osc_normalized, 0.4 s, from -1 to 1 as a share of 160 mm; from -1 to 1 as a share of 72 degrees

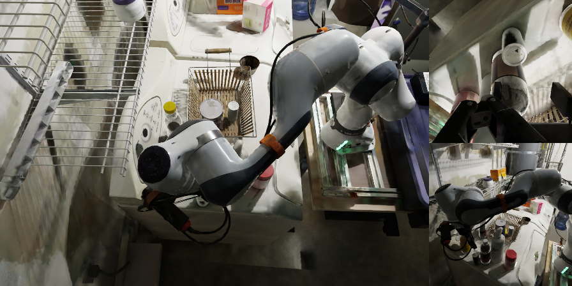R 560 327 178, -17 -20 -97, 79 -61 -1, 61. Camera 497 575 965, 2 -45 -89, -100 -3 -1

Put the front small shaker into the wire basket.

[0.000, 0.000, 0.000, -0.003, 0.000, 0.002, -0.38]
